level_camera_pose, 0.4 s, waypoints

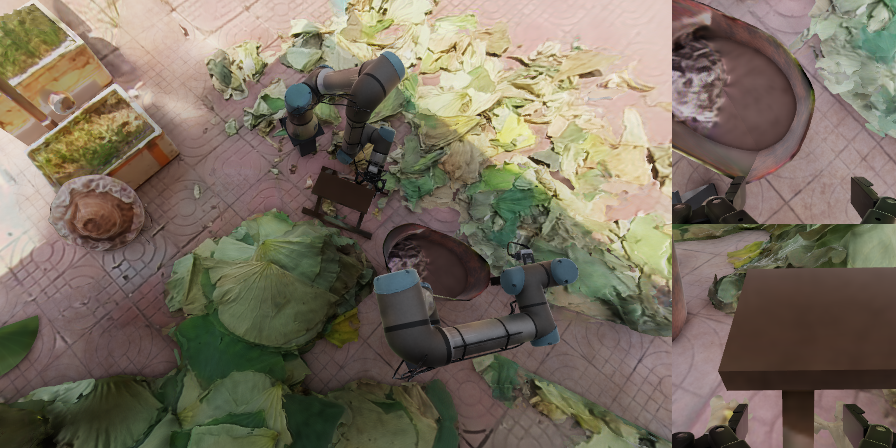R 141 1602 686, -27 70 -66, -92 1 38, 78. L 601 1317 224, -11 99 7, 99 11 7, 87. Camera 1712, 0 95 32, 100 0 0
R535901422473570434408501538078 L650829306489599507599511507087

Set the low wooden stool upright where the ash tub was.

R535901422473570434408500538038 L650830306489599507599511507088
